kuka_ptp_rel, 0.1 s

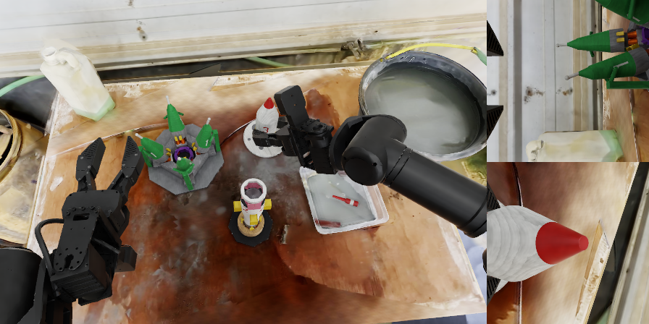R joints -54 -45 67 -96 -79 36 -21, 595 -98 46, 61 36 -70, 50 -86 -1, 55. L joints -82 77 -103 -151 -98 4 -77, 452 206 252, 97 0 -25, 1 100 0, 48. Camera 155 -5 761, 44 -3 -90, -7 -100 0

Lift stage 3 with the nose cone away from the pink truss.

R: PTP_REL {A1 -0.04, A2 0.01, A3 -0.01, A4 0.08, A5 0.03, A6 0.01, A7 0.09}
R: GRIP(13.2)
L: GRIP(48.1)
